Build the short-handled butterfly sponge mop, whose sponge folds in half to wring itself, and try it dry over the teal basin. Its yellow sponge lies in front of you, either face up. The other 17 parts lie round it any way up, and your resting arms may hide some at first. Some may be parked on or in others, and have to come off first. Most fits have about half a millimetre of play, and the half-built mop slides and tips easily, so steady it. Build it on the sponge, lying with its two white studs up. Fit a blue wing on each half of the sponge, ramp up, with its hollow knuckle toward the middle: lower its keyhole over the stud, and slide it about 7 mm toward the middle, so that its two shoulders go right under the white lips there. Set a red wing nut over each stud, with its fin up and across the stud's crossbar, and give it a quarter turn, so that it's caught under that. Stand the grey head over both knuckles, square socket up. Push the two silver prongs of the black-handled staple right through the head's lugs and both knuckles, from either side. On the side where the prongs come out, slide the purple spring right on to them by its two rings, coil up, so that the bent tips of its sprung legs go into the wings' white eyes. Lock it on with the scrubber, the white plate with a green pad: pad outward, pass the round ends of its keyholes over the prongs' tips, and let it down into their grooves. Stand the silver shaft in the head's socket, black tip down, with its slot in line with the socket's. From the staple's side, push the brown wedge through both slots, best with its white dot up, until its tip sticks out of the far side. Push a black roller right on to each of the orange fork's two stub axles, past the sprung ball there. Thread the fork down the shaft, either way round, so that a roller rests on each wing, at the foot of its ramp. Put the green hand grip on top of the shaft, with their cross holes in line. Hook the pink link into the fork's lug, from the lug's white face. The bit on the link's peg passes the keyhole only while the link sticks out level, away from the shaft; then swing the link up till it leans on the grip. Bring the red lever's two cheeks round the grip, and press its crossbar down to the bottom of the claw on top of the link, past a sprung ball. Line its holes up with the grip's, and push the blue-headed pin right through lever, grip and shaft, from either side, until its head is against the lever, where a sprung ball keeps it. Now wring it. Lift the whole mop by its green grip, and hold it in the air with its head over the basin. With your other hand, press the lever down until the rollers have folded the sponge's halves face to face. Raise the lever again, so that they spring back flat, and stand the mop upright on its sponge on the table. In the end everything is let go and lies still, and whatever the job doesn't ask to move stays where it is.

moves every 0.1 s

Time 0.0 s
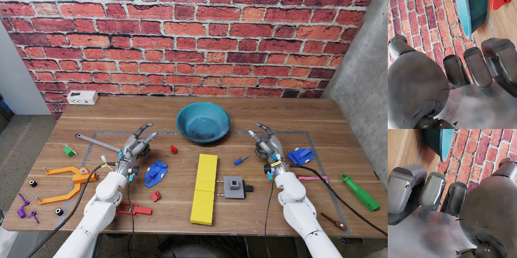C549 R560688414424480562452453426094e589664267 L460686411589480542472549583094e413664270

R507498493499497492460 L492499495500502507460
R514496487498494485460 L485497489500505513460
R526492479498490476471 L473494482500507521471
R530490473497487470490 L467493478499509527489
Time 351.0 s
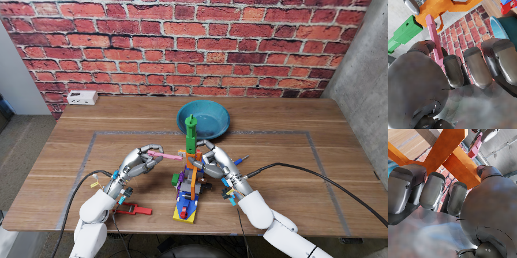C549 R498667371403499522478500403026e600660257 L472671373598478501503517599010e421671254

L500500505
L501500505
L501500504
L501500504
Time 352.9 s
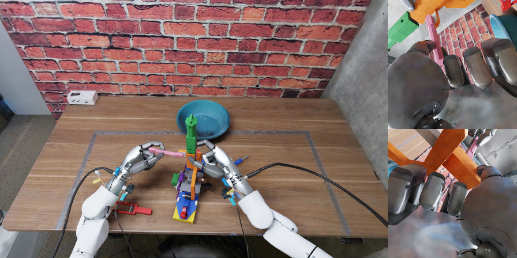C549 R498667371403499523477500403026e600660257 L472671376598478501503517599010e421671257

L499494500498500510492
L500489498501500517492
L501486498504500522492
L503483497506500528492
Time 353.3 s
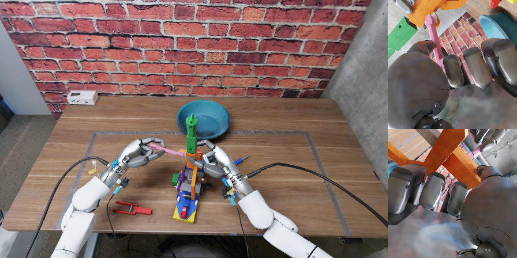C549 R498667371403499523477500403026e600660257 L474667376600505501498514599010e411666253

L506481497506500532492
L509481496507500534492
L512481495507500536492
L515483494507500536492
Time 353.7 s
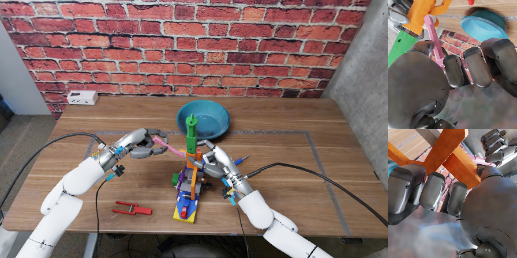C549 R498667371403499523477500403026e600660257 L477661376586551505494502600010e397657254

L518483494508500536492
L521485494508501535492
L523488493507502534492
L523491493506502531492
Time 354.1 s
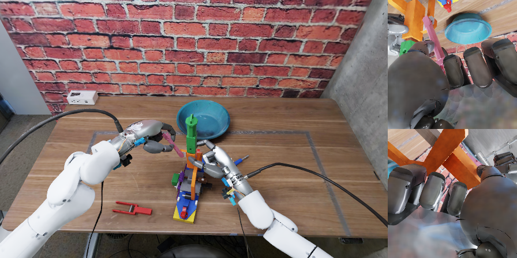C549 R498667371403500523477500403026e600660257 L483657374552584513495488599010e389646267

L523494494505502529492e502477555
L521497494504502523492e509485548
L519499495503501518492
L515500495502502512492
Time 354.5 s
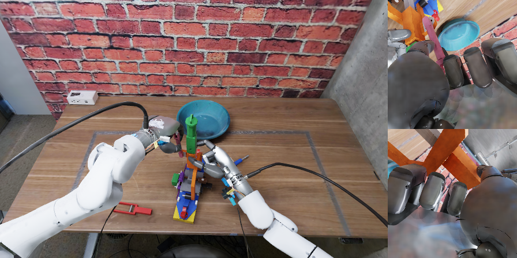C549 R498667371403500523477500403026e600660257 L489656373524595519500480598010e392640283

L512501496501502508492
L506501498500501504492
L504500498
hold
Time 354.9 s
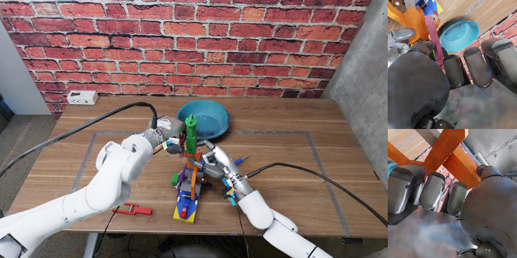C549 R498667371403499522478500403026e600660257 L491656372519596519502480598010e394639287

hold
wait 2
L501500499500500500523
L501500499500500500523
L501501499500500500516
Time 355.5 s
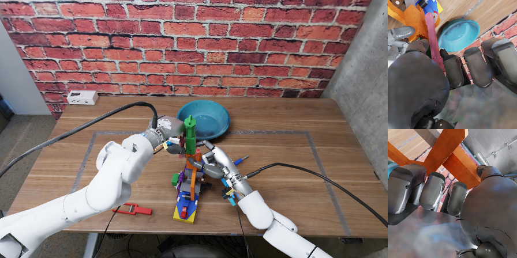C549 R497667370402499522478500402026e600660257 L491656372519596519502480598026e394639288

R502500501
R502500501
R502500501
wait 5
R501500501500500500526
R501500501500500500526
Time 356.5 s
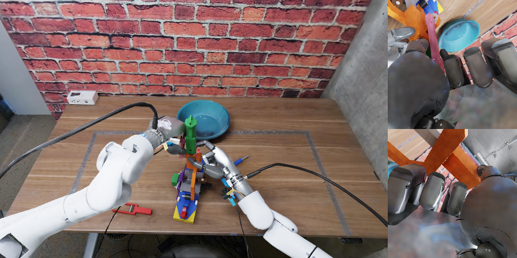C549 R498667370402499522478500402035e600660257 L491656372519596519502480598027e394639288

R500500501500500500519
hold
hold
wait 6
R508500499 L489494499
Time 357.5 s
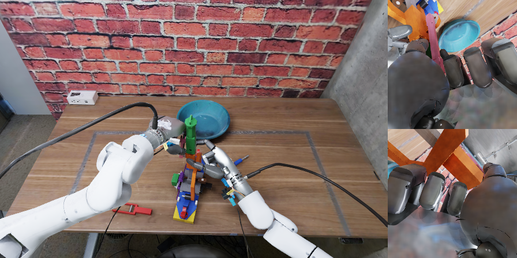C549 R498667370402499522478500402045e601659257 L491656371519596519502480598027e393639287

R515500497 L478488498
R524502496500500498500 L467492492500501503511
R528504495500500497500 L463502485499501504511
R526510501503497488489 L465524477497502506506
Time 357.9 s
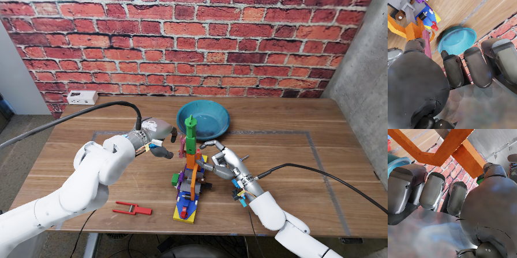C549 R507668369402503521479502402044e606655256 L480655367517597517505482598036e384631278

R520518507505494480489 L469541472496502507500
R520521514506493474500 L473554469494503507500
R521521517507492472500 L474557469494503507500
R522522518508491470500 L474559471494502507500e491490467
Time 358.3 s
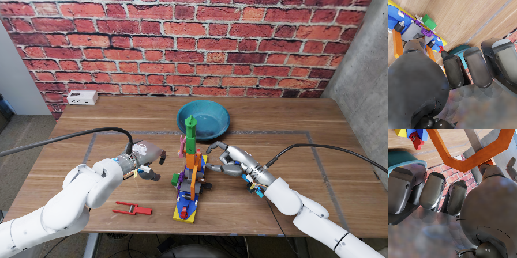C549 R514678373408537511494514401036e612647261 L469674357508599511511488599037e376623265

R522523519508491469500 L475562471494502506500e495498471
R522525519508490467500 L478563472494502505500
R522525519508490467500 L478562474494502505500
R523525521508490467500 L482554478495502504500
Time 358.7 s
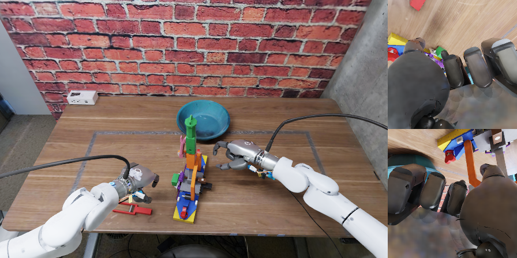C549 R523689379434575505517521404036e614640271 L461696348502600506515494599037e375623256

R522526520508490466500 L485548482496501504500e504518482
R521525520508490466500 L489537487497501503500e506524481
R519524519508489467500 L493529488496499500500
R518524519508489468500 L495515495
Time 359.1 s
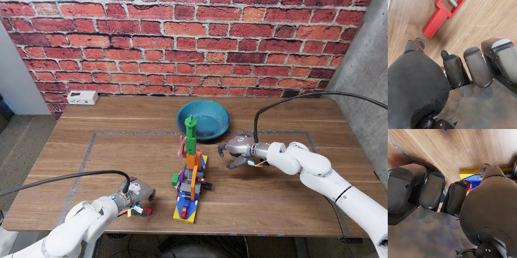C549 R533701386476597506540516410036e611636281 L457709343498600502516498599037e376628251

R517525518507489468500 L498505499
R515522515506491472500 Le504512491
R512519513506492476500 Le505514489
R510515509504493481500
